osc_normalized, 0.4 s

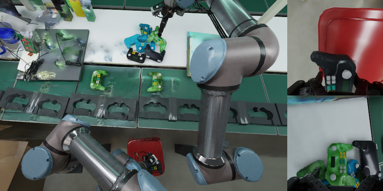R 752 -111 123, -12 19 -98, -94 29 17, 88. L -92 -52 -239, -10 -34 -93, 98 15 -16, 72. Camera 85 0 757, 33 0 -94, 0 -100 0

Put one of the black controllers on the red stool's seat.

[-0.013, 0.013, -0.137, 0.004, -0.001, 0.004, -1.00, -0.008, -0.027, -0.125, -0.013, 0.003, -0.010, 0.27]
